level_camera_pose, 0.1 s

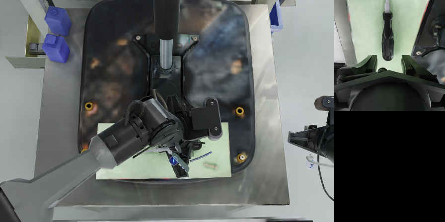R 322 792 203, 5 88 48, -99 0 10, 23. L 41 796 185, 30 95 8, -11 -4 99, 38. Camera 919, 0 95 30, 100 0 0
R580698301505588548401500510023 L510699296530595508489496599038

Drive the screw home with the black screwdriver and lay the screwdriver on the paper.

R580698301505588548401500510024 L511703296527596506489497599038
